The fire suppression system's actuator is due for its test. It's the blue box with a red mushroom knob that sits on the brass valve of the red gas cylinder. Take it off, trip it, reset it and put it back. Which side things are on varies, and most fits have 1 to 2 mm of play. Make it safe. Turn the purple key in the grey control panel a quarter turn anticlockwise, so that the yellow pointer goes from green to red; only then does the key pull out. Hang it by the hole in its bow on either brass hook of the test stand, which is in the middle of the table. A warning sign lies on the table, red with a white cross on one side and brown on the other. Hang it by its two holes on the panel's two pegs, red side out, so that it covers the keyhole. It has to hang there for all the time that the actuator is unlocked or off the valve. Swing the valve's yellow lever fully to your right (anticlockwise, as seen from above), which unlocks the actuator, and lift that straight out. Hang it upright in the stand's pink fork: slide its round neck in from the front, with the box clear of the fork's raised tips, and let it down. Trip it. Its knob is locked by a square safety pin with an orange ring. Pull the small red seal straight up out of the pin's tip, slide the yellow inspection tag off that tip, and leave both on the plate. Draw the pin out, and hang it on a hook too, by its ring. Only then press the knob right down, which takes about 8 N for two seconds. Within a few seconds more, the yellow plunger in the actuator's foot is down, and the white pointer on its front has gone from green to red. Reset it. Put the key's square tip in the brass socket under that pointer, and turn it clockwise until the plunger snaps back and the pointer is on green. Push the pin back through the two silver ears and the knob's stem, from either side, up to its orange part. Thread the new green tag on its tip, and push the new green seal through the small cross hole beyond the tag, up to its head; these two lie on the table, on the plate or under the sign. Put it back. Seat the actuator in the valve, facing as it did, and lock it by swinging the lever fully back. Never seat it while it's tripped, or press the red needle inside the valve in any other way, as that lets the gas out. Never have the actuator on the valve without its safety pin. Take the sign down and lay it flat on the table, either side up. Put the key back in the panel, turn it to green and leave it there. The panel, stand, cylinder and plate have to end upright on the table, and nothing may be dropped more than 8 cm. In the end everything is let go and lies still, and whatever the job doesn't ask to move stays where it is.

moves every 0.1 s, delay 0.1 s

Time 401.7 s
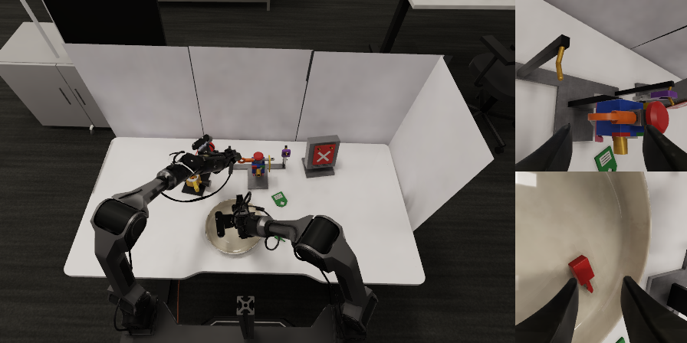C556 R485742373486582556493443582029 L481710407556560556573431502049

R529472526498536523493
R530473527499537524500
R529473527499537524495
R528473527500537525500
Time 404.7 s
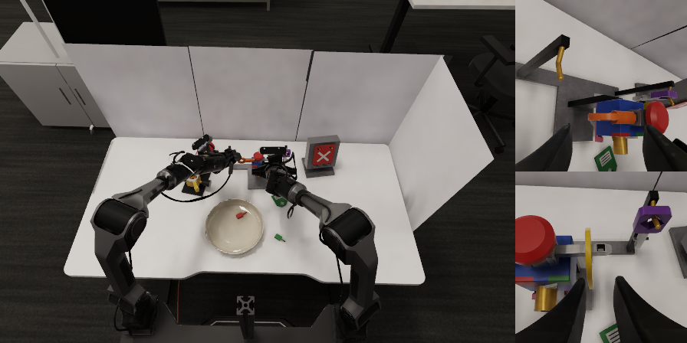C556 R514717406499569572600501501019 L481710407556560556573431502049

R494512508
R494511508
R494512507
R495512507
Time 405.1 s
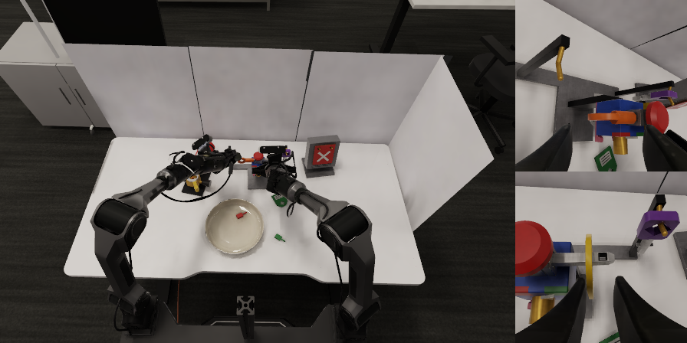C556 R514719408498569572600501502019 L481710407556560556573431502049

R495512506
R495509504
R495508502
R495507501
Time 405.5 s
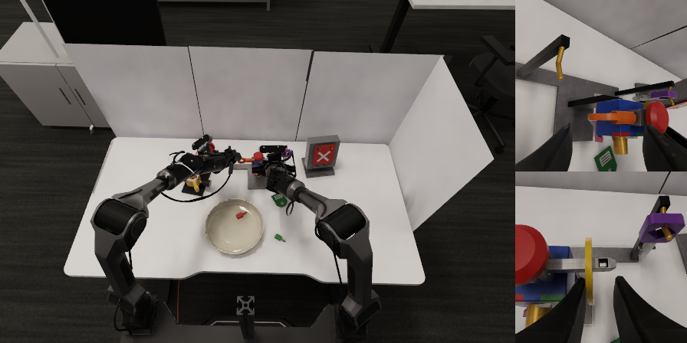C556 R514720410498569572600501502019 L481710407556560556573431502049

R495507501
R495507500
R495506500
R496505500
R498504500
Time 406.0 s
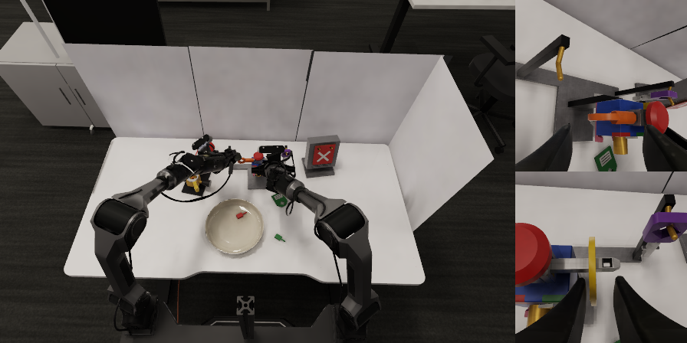C556 R513721410497569572600501503019 L481710407556560556573431502049

R499502500
hold
hold
hold
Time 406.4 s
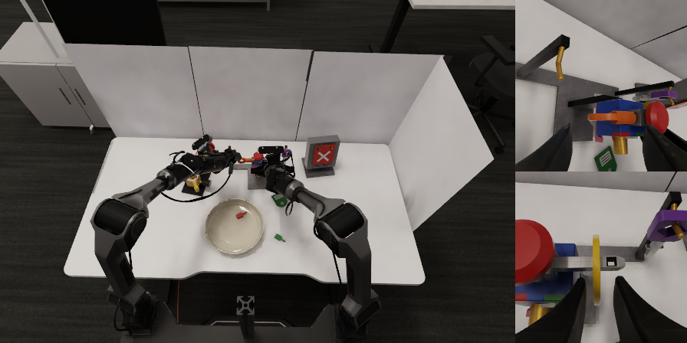C556 R512722410496569572600502504019 L481710407556560556572431502049

R500500500500500500481
R500500500500500500481
R500500500500500500494
hold
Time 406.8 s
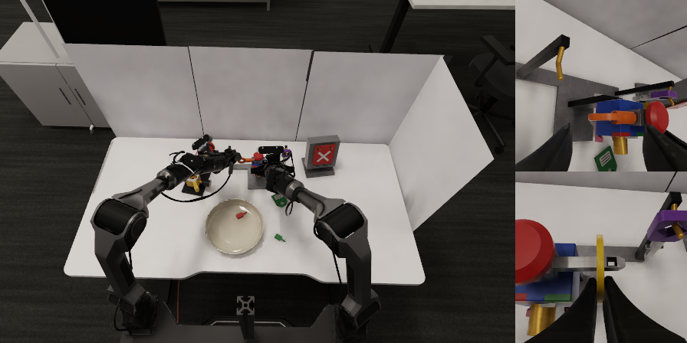C556 R512722410496569572600501504004 L481710407556560556572431502049

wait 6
R508500500
R516500501
R523500500
R527498499500501500497
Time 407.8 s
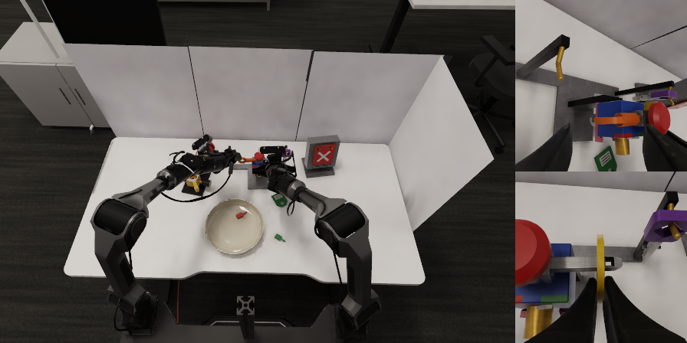C556 R514722410496570572600502504004 L481710407556560556572431502049

R525501483498506502497
R522504468495510504497
R500507454495504501497
R480510446496495496497
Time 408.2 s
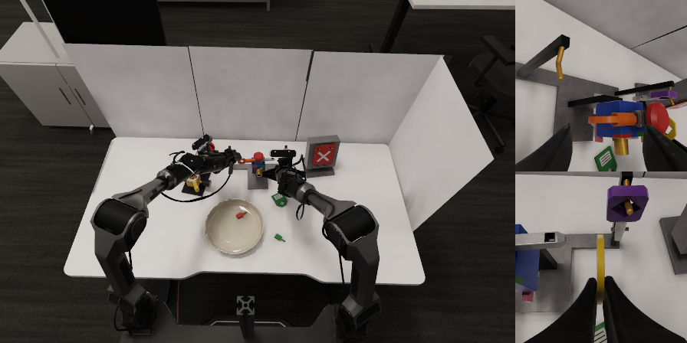C556 R522724405498572570600504499004 L481710407556560556572431502049

R460511446499485491497
R451510449501479489497
R447509455503477488497
R445509459504476488497
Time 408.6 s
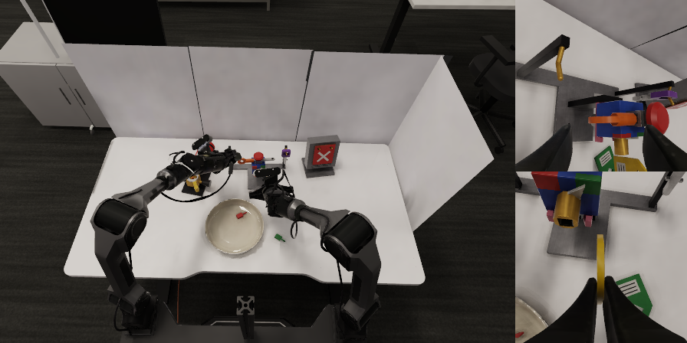C556 R508728389492574567598495517004 L481710407556560556572431502049

R445514463505475487497
R444520466505475485497
R445524472506476485497
R445525476507476486497
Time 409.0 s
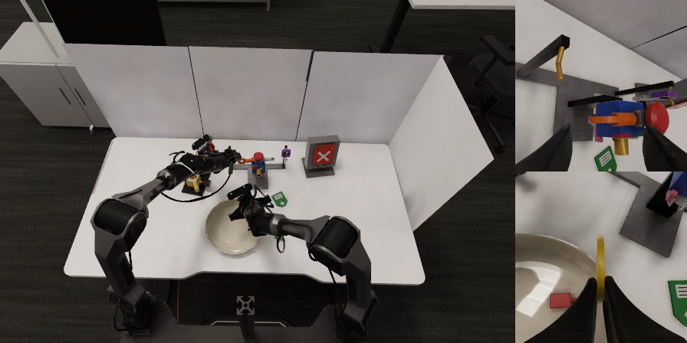C556 R488733377482573566588482545004 L481710407556560556572431502049

R455525483507480488497
R464523488506484490497
R478520494504491494497
R488517497503495496497
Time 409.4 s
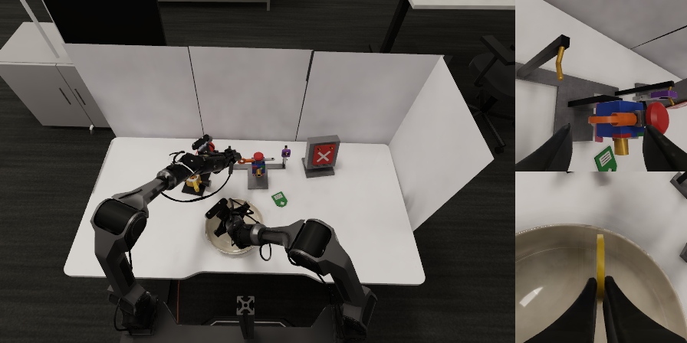C556 R474742372476573564572469562004 L481710407556560556572431502049

R495510498502498498497
R497504499
R499504497
R500504497
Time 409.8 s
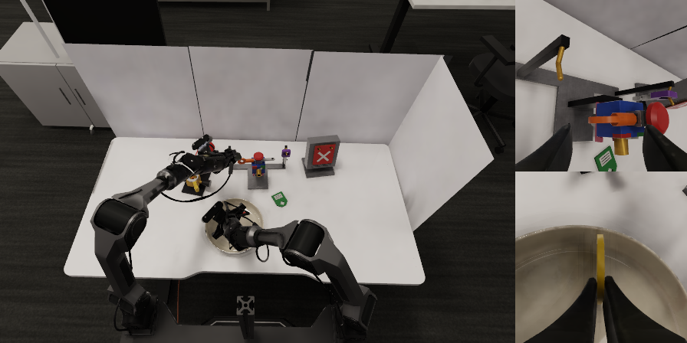C556 R472745372475571565569466564004 L481710407556560556572431502049

R500504497
R500504497
R500504497
R500503497
R501503498
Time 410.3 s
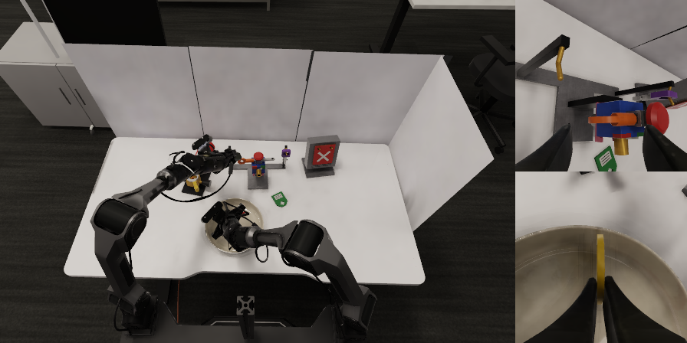C556 R471745372475571566569466563004 L481710407556560556572431502049

R501503498
R501503498
R501503498
R501502498
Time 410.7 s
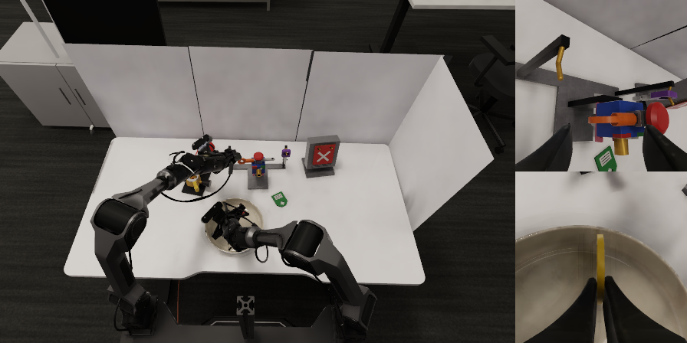C556 R471745372475571566570466563004 L481710407556560556572431502049

R501502499
R501502499
R501502499
R501502499
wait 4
R501501499500500500514
R501501499500500500514
R500500500500500500510
R497492504
R496488506502501503500
